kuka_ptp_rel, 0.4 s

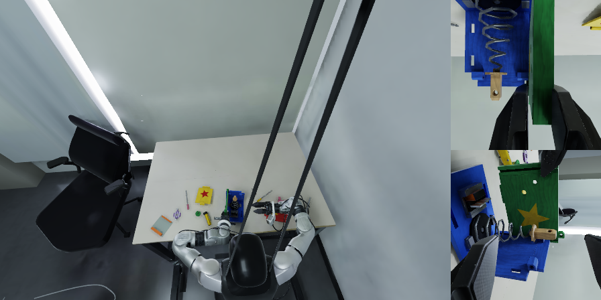R joints -76 -63 83 40 -38 -74 -39, 303 -99 139, 17 95 -26, 13 24 96, 59. L joints -69 60 -79 -42 82 1 -75, 302 60 119, 86 -14 -49, 16 99 -1, 13. Camera -77 75 1094, 65 -4 -76, -9 -100 -2

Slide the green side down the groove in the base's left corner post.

R: GRIP(58.6)
L: PTP_REL {A1 1.20, A2 -0.68, A3 -1.10, A4 1.23, A5 2.43, A6 1.08, A7 0.92}
L: GRIP(0.0)
